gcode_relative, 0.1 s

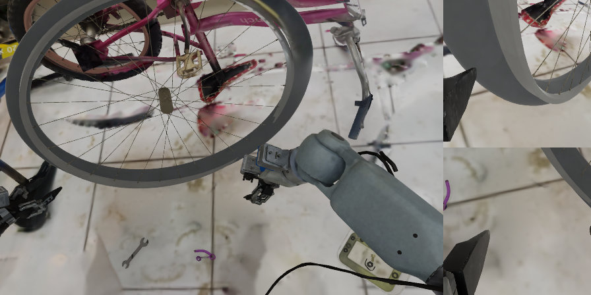R 444 -126 237, 12 54 -83, 99 -14 5, 80. L 435 429 256, 79 -52 -34, -44 -85 27, 88. Camera 159 -208 1068, 42 17 -89, 6 -99 -16

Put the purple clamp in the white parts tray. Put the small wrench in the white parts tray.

T1 G91 G1 X-10.5 Y10.0 Z-7.7 A-0.8 B0.3 C1.3 S75.9
T2 G91 G1 X-8.7 Y-8.7 Z-7.4 A2.4 B2.5 C-1.0 S82.6
